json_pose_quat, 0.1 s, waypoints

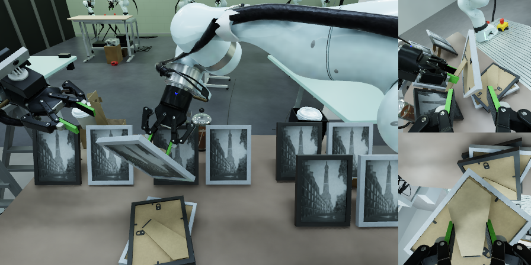R 397 151 212, -56 34 -76, -21 -94 -28, 49. L 383 309 309, -28 -89 -35, -86 40 -31, 53. Camera -68 47 565, 84 0 -54, 0 -100 0
{"right": {"position": [0.397, 0.151, 0.212], "rotation": [0.166, -0.936, 0.056, 0.307], "gripper": 0.049}, "left": {"position": [0.383, 0.309, 0.309], "rotation": [0.397, 0.368, -0.735, 0.408], "gripper": 0.053}}

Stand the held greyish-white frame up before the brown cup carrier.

{"right": {"position": [0.401, 0.156, 0.223], "rotation": [0.201, -0.924, 0.090, 0.313], "gripper": 0.010}, "left": {"position": [0.376, 0.286, 0.309], "rotation": [0.377, 0.355, -0.739, 0.431], "gripper": 0.052}}
